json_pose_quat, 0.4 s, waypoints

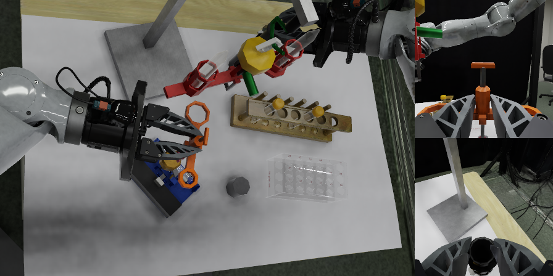R 534 -272 193, 35 68 -65, 89 -46 1, 28. L 312 -65 232, -24 -97 8, -97 24 0, 16. Camera 149 203 924, 22 -38 -90, -10 -93 37
{"right": {"position": [0.534, -0.272, 0.193], "rotation": [0.217, -0.774, -0.473, -0.361], "gripper": 0.028}, "left": {"position": [0.312, -0.065, 0.232], "rotation": [0.579, 0.417, -0.534, 0.453], "gripper": 0.016}}

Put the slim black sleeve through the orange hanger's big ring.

{"right": {"position": [0.534, -0.272, 0.253], "rotation": [0.218, -0.773, -0.474, -0.361], "gripper": 0.000}, "left": {"rotation": [0.579, 0.417, -0.533, 0.454], "gripper": 0.000}}
